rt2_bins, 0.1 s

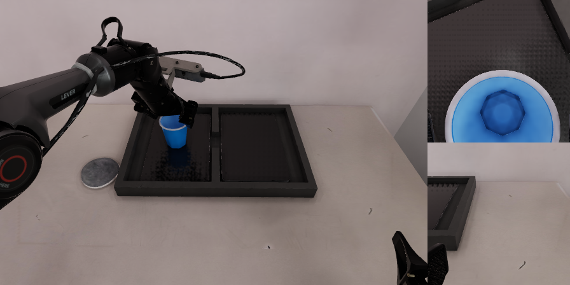R 181 -305 144, 98 -5 -17, -5 -100 4, 94. L 503 105 104, 40 -15 -90, -35 -94 0, 89. Camera 10 11 512, 71 0 -70, 0 -100 1

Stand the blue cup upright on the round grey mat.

0 128 128 128 128 128 128 0 129 128 126 128 128 128 13
